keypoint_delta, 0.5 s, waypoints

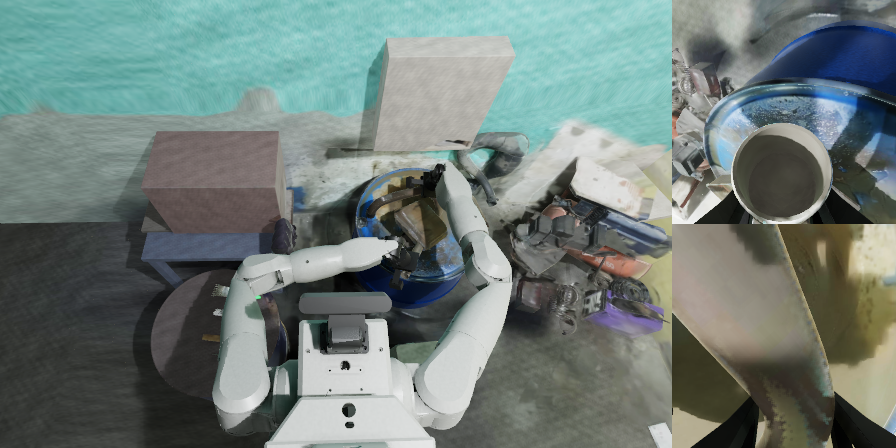R 402 1305 908, -13 96 26, 4 -26 97, 42. L 297 1251 541, 45 89 8, -85 39 36, 31. Camera 1438, 2 87 50, 100 -2 0

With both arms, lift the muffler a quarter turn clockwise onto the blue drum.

R508504526510487561515506478 L432516576532486477475511492
